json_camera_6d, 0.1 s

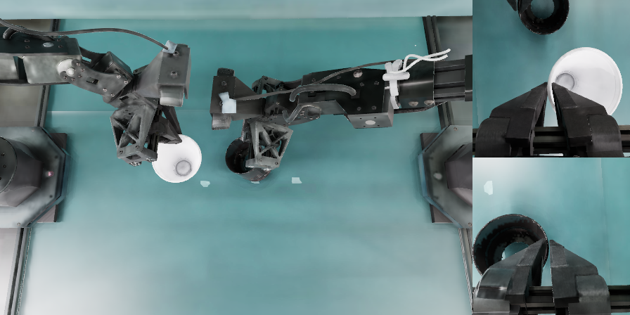R 17 -41 642, -42 20 88, 8 -96 25, 2. L -95 -35 565, 50 39 77, -1 89 -45, 2. Camera 690, -1 -26 -97
{"right": {"position": [0.017, -0.041, 0.642], "rotation": [-0.902, -0.180, -0.392, 0.083, -0.964, 0.253], "gripper": 0.002}, "left": {"position": [-0.095, -0.035, 0.565], "rotation": [0.868, -0.212, -0.449, -0.013, 0.894, -0.448], "gripper": 0.002}}

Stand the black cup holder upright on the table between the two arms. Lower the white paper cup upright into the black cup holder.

{"right": {"position": [0.022, -0.033, 0.659], "rotation": [-0.914, -0.161, -0.372, 0.067, -0.965, 0.253], "gripper": 0.000}, "left": {"position": [-0.095, -0.039, 0.555], "rotation": [0.860, -0.225, -0.458, -0.005, 0.894, -0.448], "gripper": 0.000}}
